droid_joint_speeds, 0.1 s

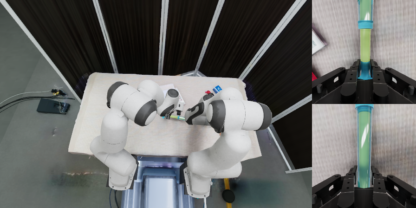R joints -1 9 1 -161 0 170 52, 365 -246 33, 0 0 -100, -99 11 0, 25. L joints -30 20 -6 -140 6 161 11, 388 -36 31, 1 0 -100, -99 11 -1, 19. Camera -145 36 1195, 47 3 -88, 9 -100 2

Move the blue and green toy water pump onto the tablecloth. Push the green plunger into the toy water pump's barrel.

[0.00, -0.01, 0.00, 0.00, 0.01, 0.00, -0.01, 1.00, -0.07, 0.05, -0.01, 0.08, 0.01, -0.04, -0.09, 1.00]
